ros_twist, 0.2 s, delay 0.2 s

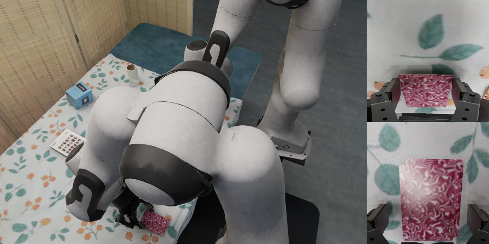R 346 -250 17, 0 0 -100, -62 -78 -1, 79. L 309 254 23, -56 1 -83, -1 -100 -1, 52. Camera 69 491 926, 25 -56 -79, -92 -40 0

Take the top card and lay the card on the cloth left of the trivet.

right_twist: {linear: {x: 0.000, y: 0.000, z: 0.000}, angular: {x: -0.01, y: 0.03, z: -0.03}}
right_gripper: {position: 0.042}
left_twist: {linear: {x: -0.001, y: -0.003, z: 0.005}, angular: {x: -0.01, y: 0.02, z: -0.01}}
left_gripper: {position: 0.085}
